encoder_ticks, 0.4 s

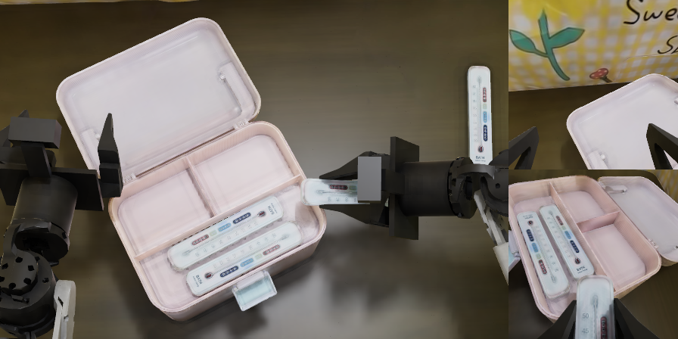R joints 7 -30 17 113 8 -11 67, 395 -51 164, 6 85 -53, 99 2 15, 29. L joints -30 4 2 -127 3 27 1, 448 242 200, 94 -1 -35, -2 -100 -1, 90. Camera 159 23 1048, 28 1 -96, 5 -100 0
2132,1704,2246,3339,2135,1926,2812,29,1703,2092,2072,604,2088,2357,2055,90

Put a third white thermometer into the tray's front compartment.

2049,1712,2331,3349,2146,1901,2896,0,1703,2092,2072,604,2088,2357,2055,89
